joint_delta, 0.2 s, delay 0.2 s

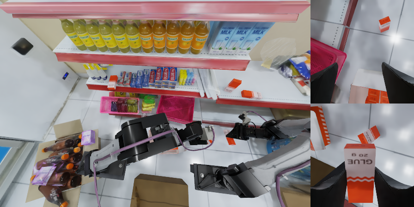R joints -52 148 74 -32 -30 -55, 226 -460 237, 25 49 -83, 4 -87 -50, 41. L joints -67 140 65 41 0 14, 210 -211 322, 32 -77 -56, -95 -25 -19, 71. Camera 58 4 976, 45 8 -89, 10 -99 -4

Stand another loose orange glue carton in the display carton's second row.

R526370462440507759494 L462441587496398481501
